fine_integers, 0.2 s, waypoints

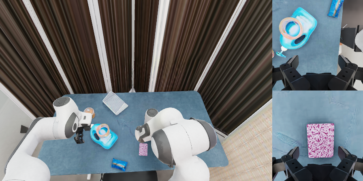R 420 -166 47, 3 0 -100, -13 -99 0, 85. L 318 255 298, -4 -1 -100, -100 -2 4, 85. Camera -42 -60 1115, 65 -1 -76, -4 -100 -1
41952,-16575,4723,-31325,2086,-490,8471,31845,25495,29818,22174,-21733,-351,8492

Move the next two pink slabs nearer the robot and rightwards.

43041,-17080,2504,-31342,1791,-70,8454,31843,25495,29816,22173,-21733,-351,8492
